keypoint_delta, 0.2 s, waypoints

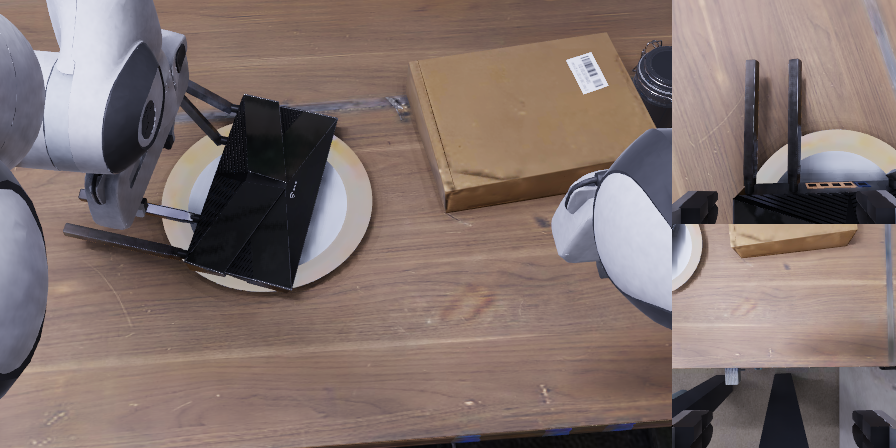R 263 572 334, 1 100 2, 100 -1 7, 78. L -201 734 540, -2 100 3, 22 -3 98, 77. Camera 879, 0 84 54, 100 0 0

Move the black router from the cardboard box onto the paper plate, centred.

L499494489504504496502498487
